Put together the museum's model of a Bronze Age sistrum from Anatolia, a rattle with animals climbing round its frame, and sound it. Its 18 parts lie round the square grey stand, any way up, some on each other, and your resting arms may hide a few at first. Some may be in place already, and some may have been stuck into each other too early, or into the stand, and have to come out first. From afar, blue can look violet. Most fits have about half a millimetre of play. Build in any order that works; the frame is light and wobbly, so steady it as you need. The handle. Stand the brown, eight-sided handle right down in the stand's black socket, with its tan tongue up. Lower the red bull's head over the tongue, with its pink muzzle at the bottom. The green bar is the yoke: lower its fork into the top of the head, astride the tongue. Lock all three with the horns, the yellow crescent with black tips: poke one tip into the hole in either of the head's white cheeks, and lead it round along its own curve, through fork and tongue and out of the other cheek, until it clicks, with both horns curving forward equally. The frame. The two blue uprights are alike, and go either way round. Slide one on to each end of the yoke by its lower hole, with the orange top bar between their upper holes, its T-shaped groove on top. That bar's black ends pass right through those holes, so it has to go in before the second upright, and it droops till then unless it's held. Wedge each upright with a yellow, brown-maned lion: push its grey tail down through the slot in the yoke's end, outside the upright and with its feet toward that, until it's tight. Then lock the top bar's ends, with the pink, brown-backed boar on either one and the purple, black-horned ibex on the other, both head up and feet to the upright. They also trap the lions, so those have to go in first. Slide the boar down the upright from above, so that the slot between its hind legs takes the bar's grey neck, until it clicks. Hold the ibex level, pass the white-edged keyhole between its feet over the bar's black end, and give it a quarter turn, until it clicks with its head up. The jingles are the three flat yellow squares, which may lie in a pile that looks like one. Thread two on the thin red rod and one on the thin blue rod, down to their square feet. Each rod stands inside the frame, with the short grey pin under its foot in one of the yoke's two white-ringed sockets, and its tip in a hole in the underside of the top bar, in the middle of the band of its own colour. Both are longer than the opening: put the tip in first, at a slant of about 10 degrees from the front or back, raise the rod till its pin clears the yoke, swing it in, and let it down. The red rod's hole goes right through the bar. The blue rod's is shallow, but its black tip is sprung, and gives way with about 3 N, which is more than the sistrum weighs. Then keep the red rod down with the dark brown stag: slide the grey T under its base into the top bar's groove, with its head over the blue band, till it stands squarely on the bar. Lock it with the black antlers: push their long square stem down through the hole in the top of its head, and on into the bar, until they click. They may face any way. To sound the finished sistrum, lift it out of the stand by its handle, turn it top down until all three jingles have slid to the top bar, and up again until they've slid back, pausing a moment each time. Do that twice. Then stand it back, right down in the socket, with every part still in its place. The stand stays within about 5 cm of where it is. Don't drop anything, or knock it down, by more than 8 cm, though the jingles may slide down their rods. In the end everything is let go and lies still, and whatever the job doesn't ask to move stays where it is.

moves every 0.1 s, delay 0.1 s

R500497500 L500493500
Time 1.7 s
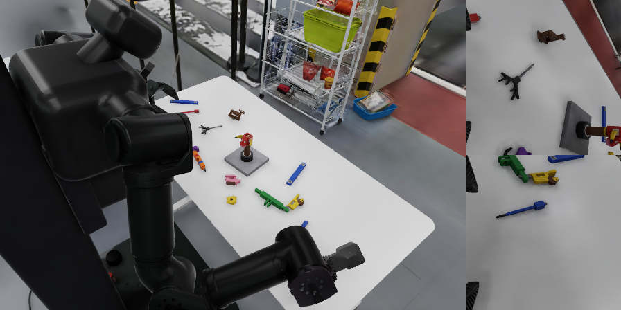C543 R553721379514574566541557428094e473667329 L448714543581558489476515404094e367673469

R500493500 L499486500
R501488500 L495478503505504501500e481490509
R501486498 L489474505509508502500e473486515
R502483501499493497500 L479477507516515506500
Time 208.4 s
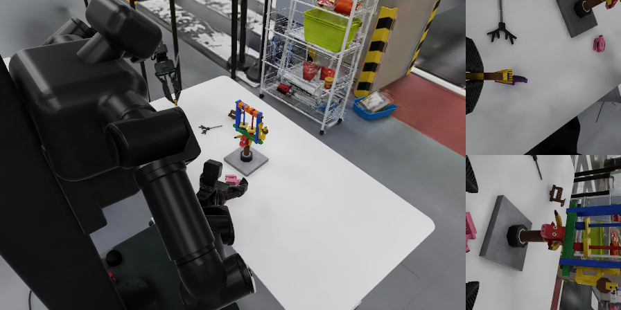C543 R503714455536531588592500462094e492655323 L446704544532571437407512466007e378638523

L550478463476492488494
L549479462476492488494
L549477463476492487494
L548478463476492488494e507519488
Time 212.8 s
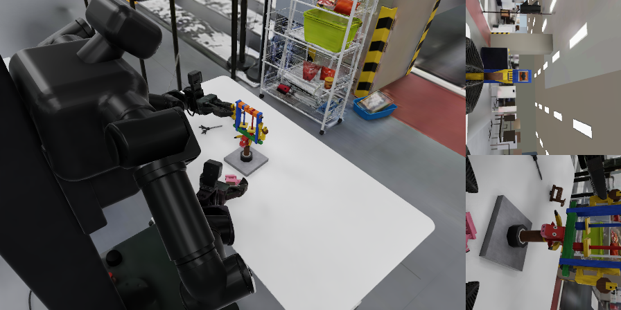C543 R503714455536531588592500462094e492655323 L504685500568476430428500430007e400665502

L500508500
L500507500
L501506501
L500504501
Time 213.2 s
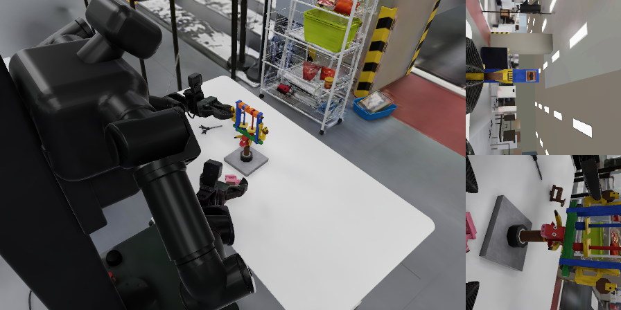C543 R503714455536531588592500462094e492655323 L504687500567476430428500431007e402665501

L500505501
L499507500
L500508500
L499508500
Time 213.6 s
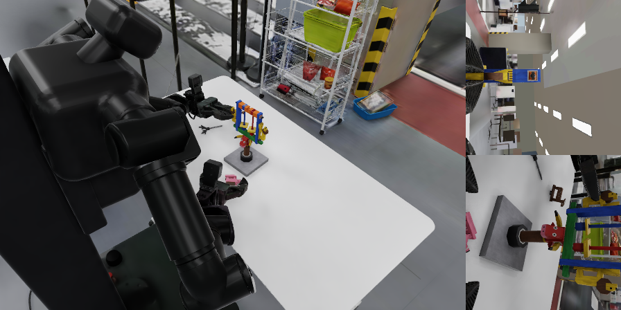C543 R503714455536531588592500462094e492655323 L505688500567475430428502431007e404665500

L499507499
L499507499
L499507499
L499506498
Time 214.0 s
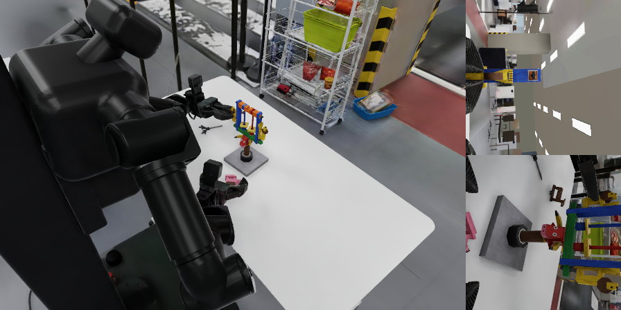C543 R503714455536531588592500462094e492655323 L505688500567475430428502430007e405665500

L499506498
L499506498
L499506498
L499506498
L499506498
L499507498
L499506498
L499506498
L499506498
R504497495499500500500 L499503499
R508494491498499501500 L500500500
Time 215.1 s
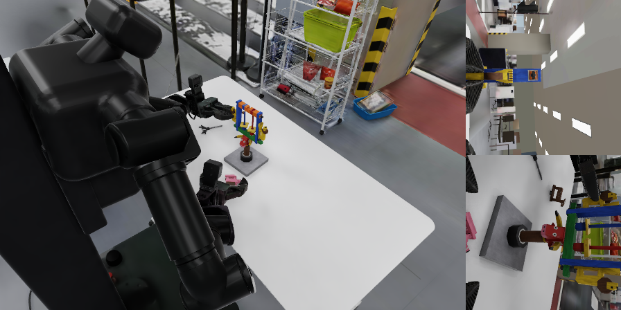C543 R503714455536531588592500462094e493653322 L505688500567475430428502430007e405665500

R518486481497498501500 L500500499500500501514
R526480473496497501500 L499501499500500501512
R533474466495496501500 L499501499500500501509
R535471462494495501500
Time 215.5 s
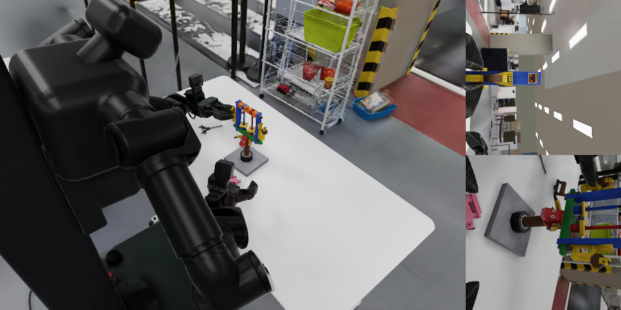C543 R511709446532537587594500465094e500640316 L505688500568476430428501430016e404665500

R537470460494495500500
R536471461494495500500
R536472461493495501500 L495502505
R537472460493495501500 L491503509
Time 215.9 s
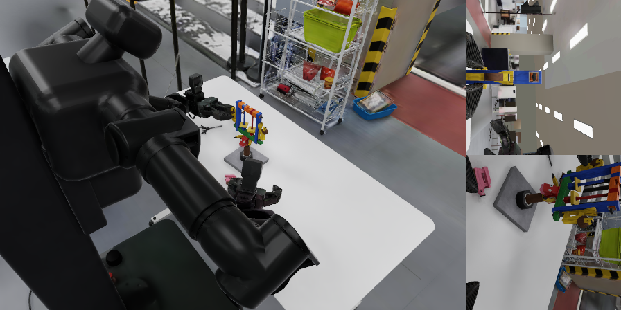C543 R526697429525545586596500472094e510610312 L505688500567476430428500431017e403665500

R538471460493495501500 L484506517501500500500
R538474458493495501500e503431521 L479506521502500500500
R535477462493496500500e500445521 L478506505508501503540
R531481466493496500500 L478505486515504506540
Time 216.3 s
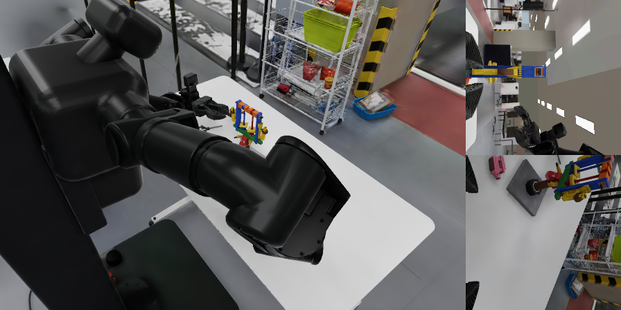C543 R540686413517553583598500479094e513581317 L498691505567480429427501431022e401664502

R522485476496498500500 L473505461521509509540
R516490484498499500500 L473504447525511511529
R506496493 L473504440528512512518
R504498497 L475505438530513513509
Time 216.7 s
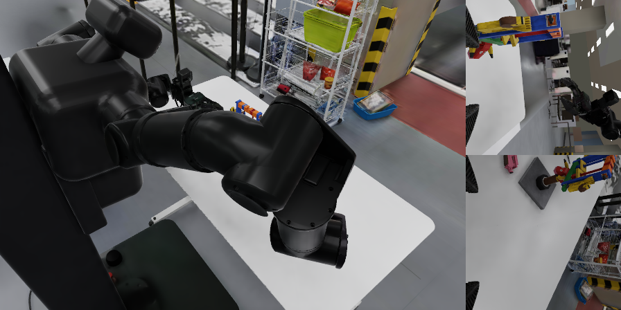C543 R548681404514558581599500483094e511571321 L489694491560515421420511441067e380655511

L486510444532514513500
L498512451533515513500
L512512462532514512500
L520514468531513511500
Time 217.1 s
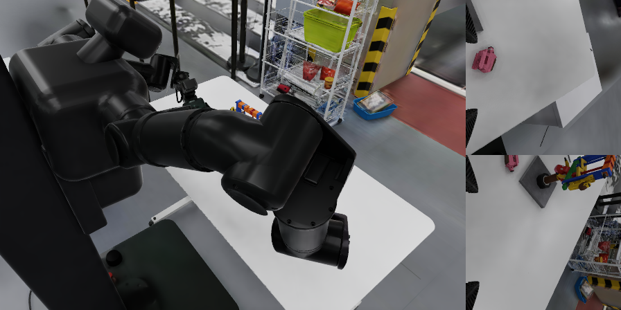C543 R548680404514558581599500483094e511571321 L484703472537563432408514464073e377644519

L529517474530513511500
L533520476529514512500
L535522482527512511500e592505480
L534523488526511510500e585497473
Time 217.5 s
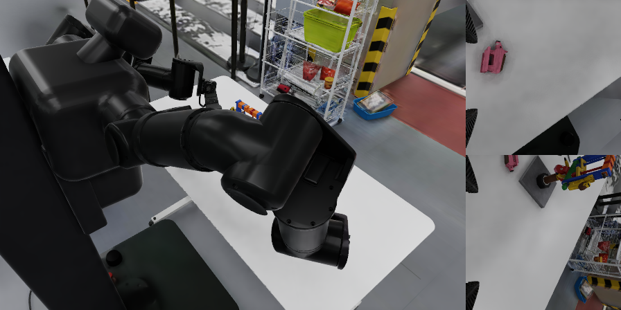C543 R548680404514558581599500483094e511571321 L495712463513592462401508486073e406649516

L524519493518507508500
L516511496512504505500
L507506502506501502500
L503501500
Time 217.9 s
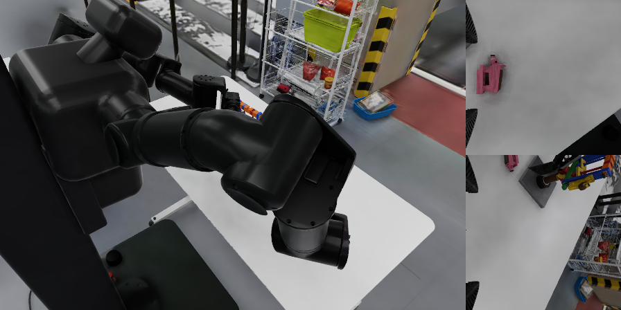C543 R548680404514558581599500483094e511571321 L503718460501599484400500496073e429648508

hold
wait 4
L500507499
L500514498
L498524496
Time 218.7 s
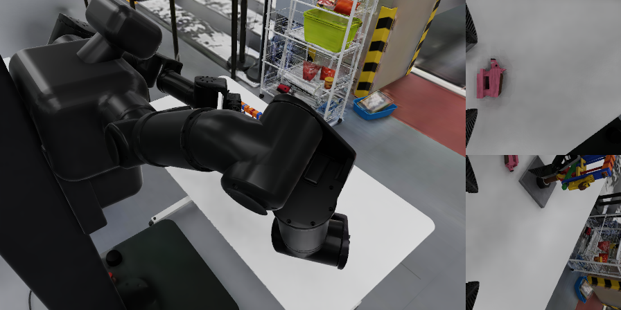C543 R548680404514558581599500483094e511571321 L504720460502599485400501496073e430648508

L499528494500501501500
L498524495
L498517495
L499512496
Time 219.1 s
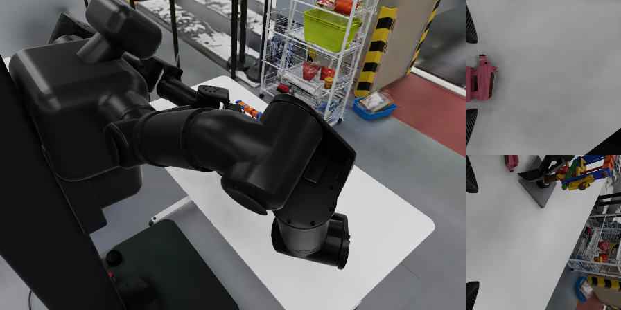C543 R548680404514558581599500483094e511571321 L504729459501599485400500497073e430651505

L499510496
L499505498
L499502498
L499501498500501500460
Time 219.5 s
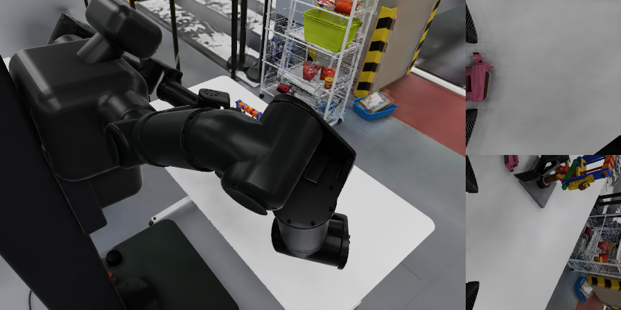C543 R548680404514558581599500483094e511571321 L504732459501599485400500497073e430652504

L499501498500501500460
L499500498500500500460
L500500499500500500460
L500500498500500500460
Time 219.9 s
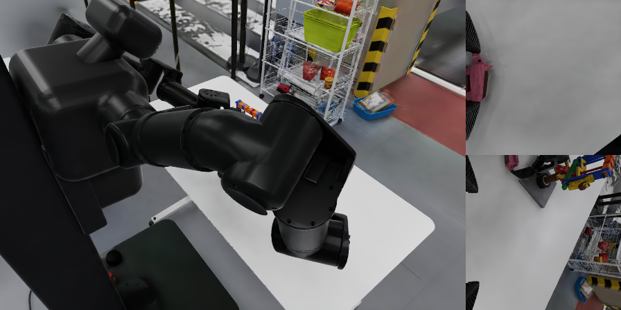C543 R548680404514558581599500483094e511571321 L504732459501599485400500497053e430652504

L499500498500500500460
hold
hold
hold
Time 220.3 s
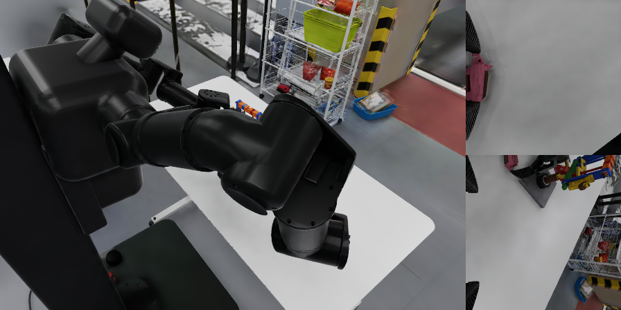C543 R548680404514558581599500483094e511571321 L504732458501599485400500497053e430652504

hold
R494501505501500500460 L500493501
R488501511503500500460 L500486502
R472502523506498501460 L502471503500501495490
R461504532509497502461 L502459504500501491490
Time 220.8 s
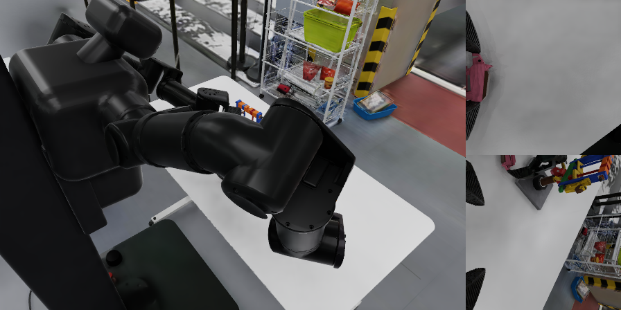C543 R545680407514555582599500483064e512573320 L503729458501599485400501498053e428651505

R451503540512496504475 L499458504500503480490
R449502543512497504485 L498463504500504470490
R448503544512497503495 L489468503499505466490
R447502545513496503500 L488467502499506465490
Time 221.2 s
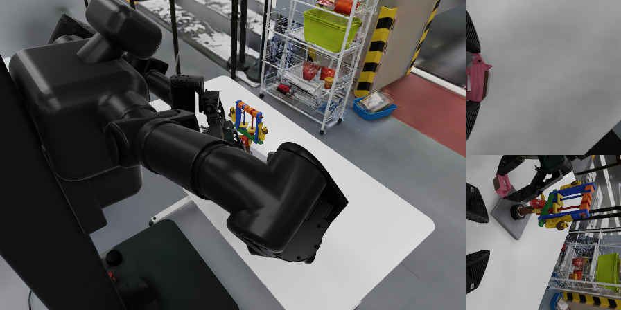C543 R526682423508542590599506488033e513588315 L504713460534593485406535502054e412649514

R448502544513496503500 L486468502499506466490
R450501544513497503500 L487469503499505465490e422486505
R454501540512498503500 L485471504500505466490e431482500
R458501537511498503500 L484473505500505467490
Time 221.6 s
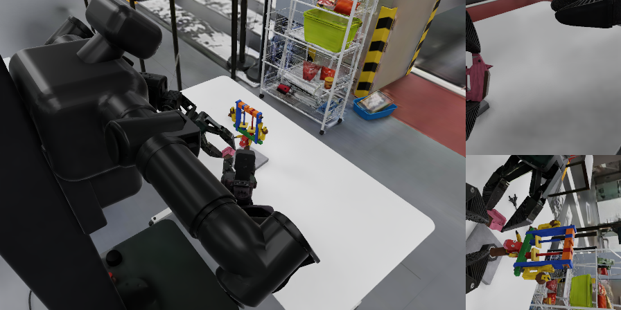C543 R505683441502525597599511495033e509615311 L501697461577561480439579508054e382645520

R471503525507499502500 L486475506500504469490
R482502516504499501500 L488480506500503472490
R493501508 L491489504500503482490
R498501502 L493497504501502490490
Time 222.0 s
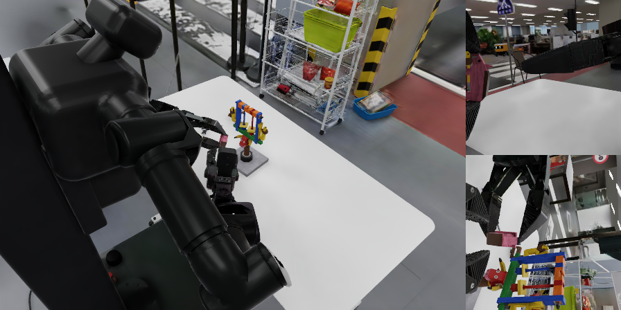C543 R494683450499516599599513499033e503632312 L497685463594521474481598510054e367639519

L498498503501501494490
L499503501
hold
hold
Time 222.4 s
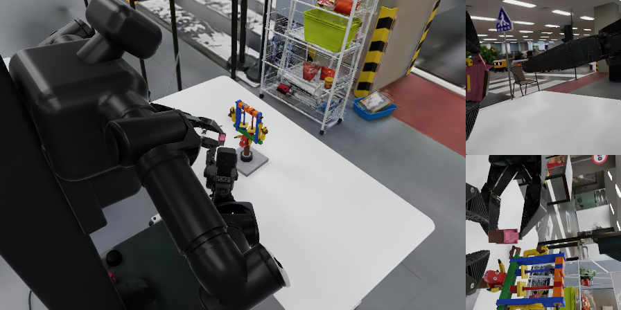C543 R494683451499516599599513499033e503633313 L496684464595514473488599511054e366638519

hold
R500502507
R500503514
R501502523500500499500
R501502527
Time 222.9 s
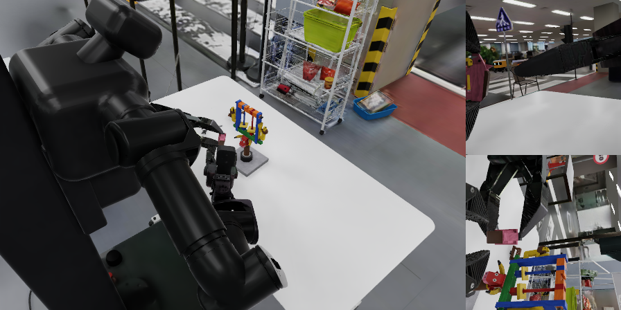C543 R493685456499517599599513499032e502637315 L496684464595514473488599511054e366638519

R501500523
R500501516
R500502511
R500501509
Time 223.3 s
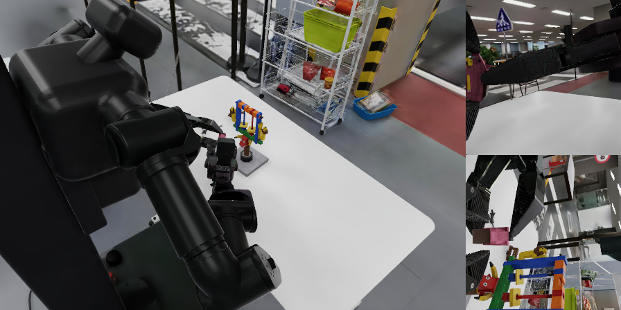C543 R494686463499516599599513499032e501644318 L496684464595514473488599511054e366638519

R500500505
hold
R500500500500500500467
R500500500500500500467
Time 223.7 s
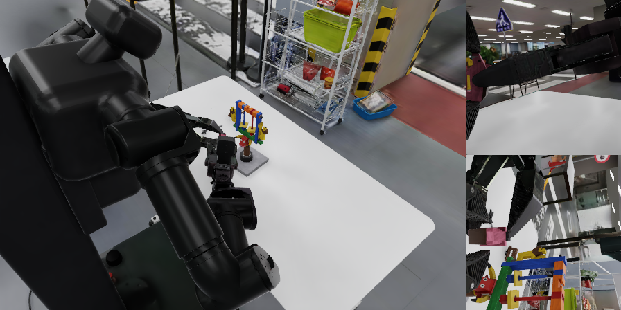C543 R494686464499516599599512499028e501645319 L496684464595514473488599511054e366638519

R500500500500500500477
R500500500500500500483
R500500500500500500483
R500500500500500500483
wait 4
L500499500500500500514
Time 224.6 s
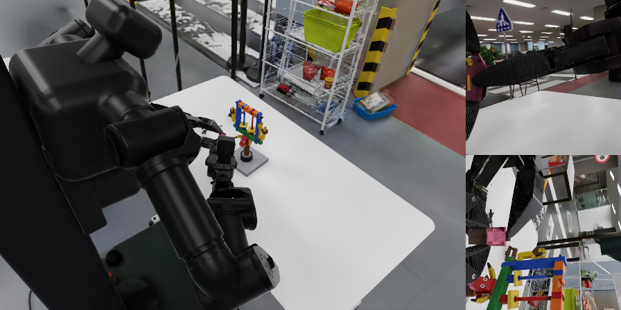C543 R494686464499516599599512499017e501645319 L496684464595514473488599511054e366638519

L500499500500500500512
L500500500500500500510
hold
hold
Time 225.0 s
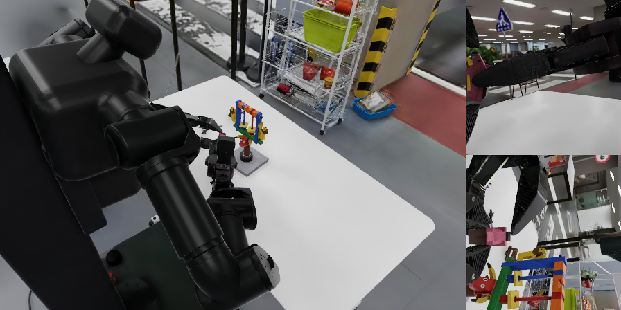C543 R494686464499516599599512499017e501645319 L496684464595514473488599511064e366638519

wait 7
L494499502
L487498504
L476497506
L467496507
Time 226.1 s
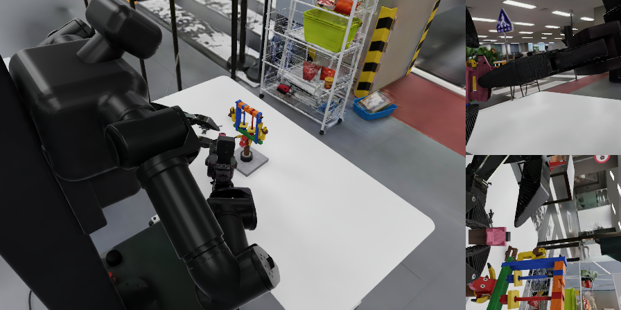C543 R494686464499516599599512499017e501645319 L493683465595514473489599511064e364635520

L470498507
L476499505
R503493501500498499490 L488499502499500501530
R506487502500496499490 L496501500499500501530
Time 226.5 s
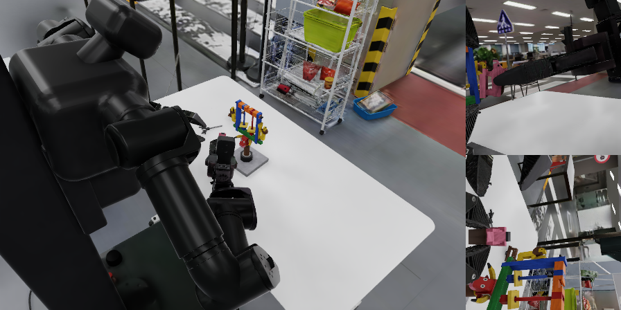C543 R494686464499517599599512499017e501644319 L482682468595514473489599511067e357626520

R514471505500492498490 L499500499500500500523
R519460506499489497490 L499500499500500500510
R527446509500486495490
R528441509500484495490
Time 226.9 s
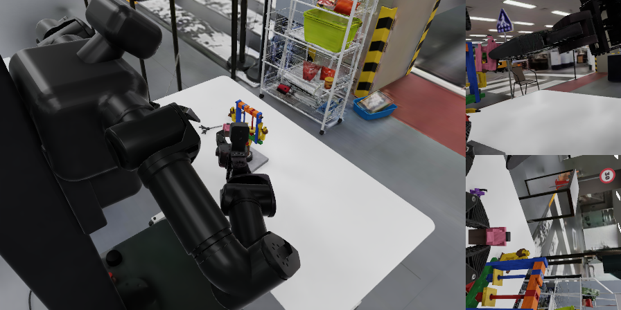C543 R499675466485519597599511513018e509638320 L482682468595514473488599511094e357626520

R537443511500481494490
R542449513500478494490e522505530
R548470515500478494490e521521546
R548487516501478494490
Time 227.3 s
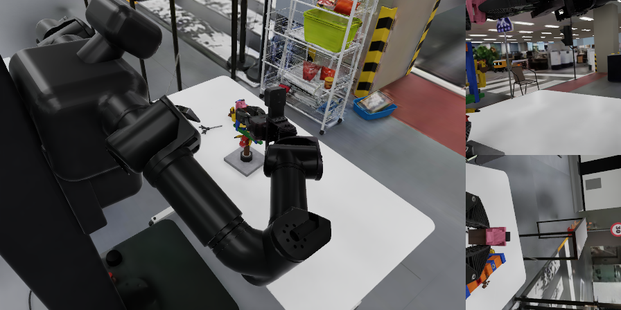C543 R511655469456522587590505544018e518634330 L482682468595514473488599511094e357626520

R543508514499480496490
R537518513499482496490
R523521509499490498490
R512518505499497500490
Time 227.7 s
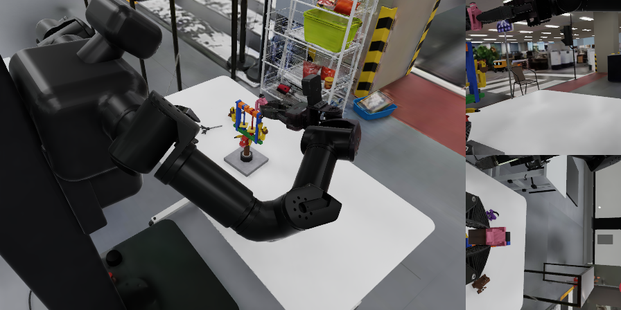C543 R527658474435526571574500568017e525640352 L482682468595514473488599511094e357626520

R503511500
R501503501
hold
hold
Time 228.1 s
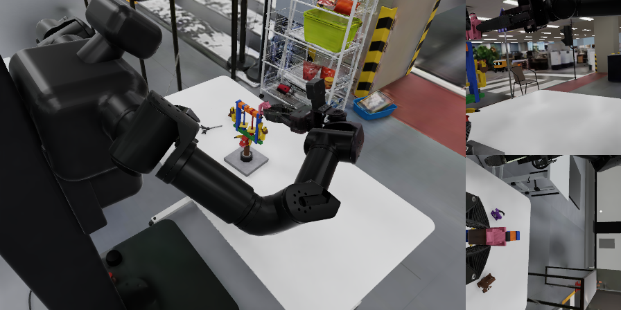C543 R529661474434527570573500569017e526641356 L482682468595514473488599511094e357626520

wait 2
R500502500
R500503499500500502490
R500504499
R499505500
R499504500
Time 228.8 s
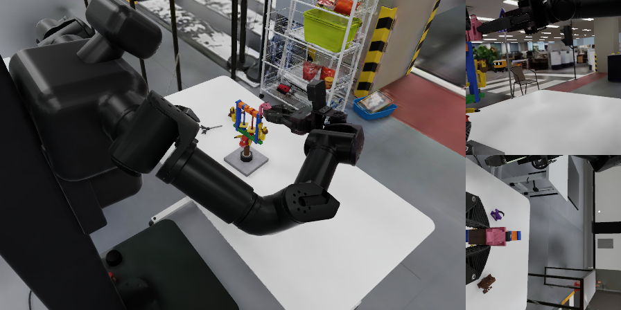C543 R529662474433526570572501569018e526642357 L482682468595514473488599511094e357626520

R499504500
R499505500
R498505501
R498504501
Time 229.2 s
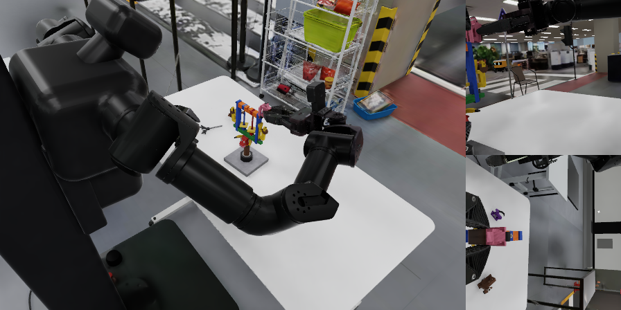C543 R529664474433526570572501569018e525642357 L482682468595514473488599511094e357626520

R499503501
hold
hold
hold
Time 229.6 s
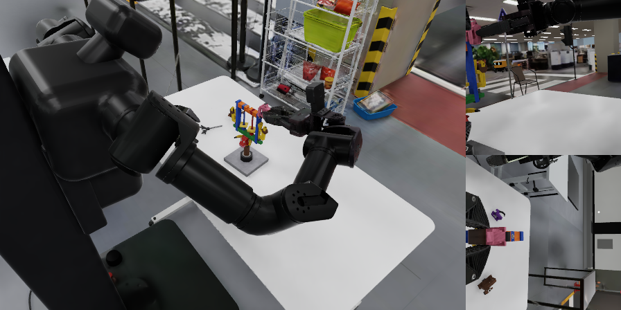C543 R528664475433526570572501569018e525643357 L482682468595514473488599511094e357626520

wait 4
R500501500
R500502500
R500503500
R500503500
R500504500
R500505500
